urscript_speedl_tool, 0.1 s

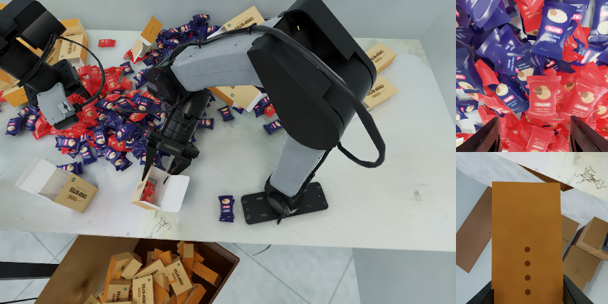R -149 462 169, -45 48 -75, 84 52 -18, 40. L -357 467 360, 12 98 16, -85 18 -49, 50. Camera 599, -1 90 44, 100 1 0

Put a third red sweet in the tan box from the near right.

speedl(in_tool([0.000, 0.000, 0.000, 0.00, 0.00, 0.00]), a=5) # right
rq_move(155) # right
speedl(in_tool([-0.003, 0.001, -0.001, 0.00, 0.00, 0.00]), a=5) # left
rq_move(123) # left
